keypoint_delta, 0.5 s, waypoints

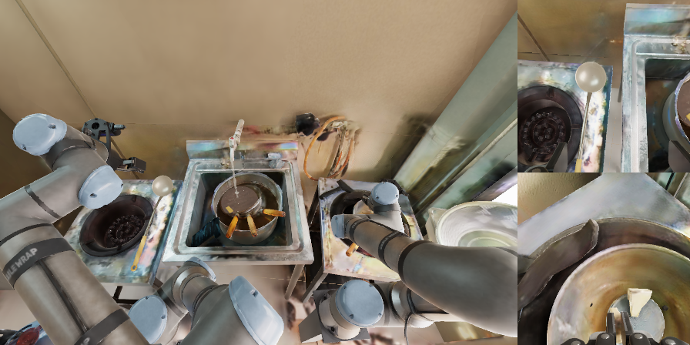R 513 854 521, 35 87 34, 70 1 -72, 9. L -416 524 459, -6 88 47, 100 2 8, 88. Camera 951, 0 76 65, 100 1 0

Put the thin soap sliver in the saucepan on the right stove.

R532506463518498489503498499 L500500500504500500496500500
